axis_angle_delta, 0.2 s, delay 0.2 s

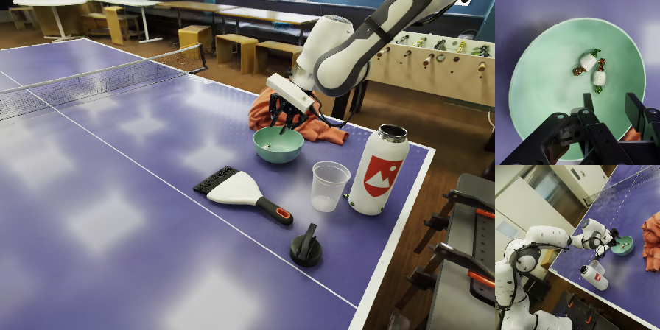R 710 -90 107, 35 6 -93, 94 -2 35, 38. Camera 328 588 506, 48 -65 -58, -79 -61 2

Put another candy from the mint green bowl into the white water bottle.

position: 0.2 -0.4 -0.5; rotation: -0.73 0.36 -0.58 1.0; gripper: 3.8
